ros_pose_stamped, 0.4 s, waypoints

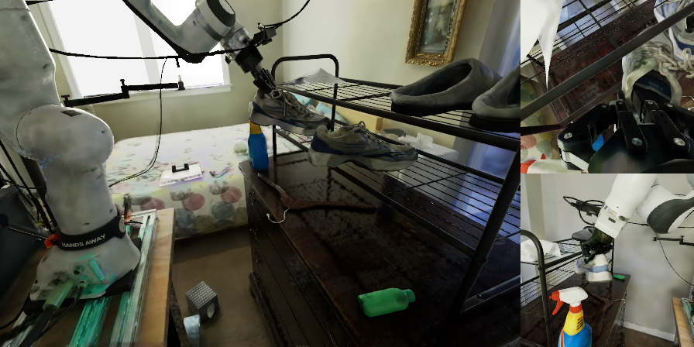R 526 265 306, 54 -19 -82, -46 -88 -10, 19. Camera 266 -548 440, 20 88 -43, 97 -25 -6
pose: {position: {x: 0.5257, y: 0.2651, z: 0.3058}, orientation: {x: 0.923, y: -0.242, z: 0.298, w: 0.026}}
gripper: {position: 0.0191}

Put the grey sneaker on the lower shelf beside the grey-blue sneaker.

pose: {position: {x: 0.5499, y: 0.2164, z: 0.2532}, orientation: {x: 0.924, y: -0.060, z: 0.376, w: -0.021}}
gripper: {position: 0.0000}
